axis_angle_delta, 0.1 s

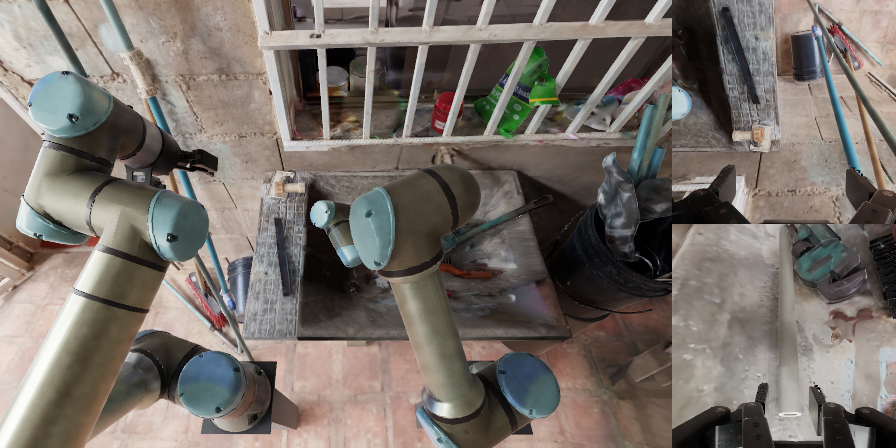R 546 -89 -58, 37 -62 -69, -87 3 -49, 36. L 367 352 414, 45 -2 -89, 3 100 0, 88. Camera -99 43 947, 53 2 -85, 0 -100 -2

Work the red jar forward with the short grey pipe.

right position: 0.0 0.0 -0.1; rotation: -0.16 0.28 0.95 0.2; gripper: 3.6
